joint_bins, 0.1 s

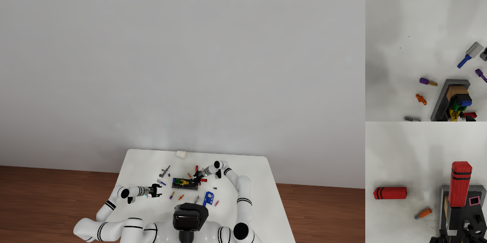R joints 62 93 -144 -40 114 55 -256, 408 -59 99, 3 50 -87, -100 6 0, 28. L joints 1 -68 105 112 -90 -56 -112, 272 204 183, 23 -62 -75, 97 12 19, 43. Camera -51 22 1338, 66 3 -75, 4 -100 0

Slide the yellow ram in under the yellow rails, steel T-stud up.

128 131 128 131 128 127 126 115 128 128 128 128 128 128 128 181
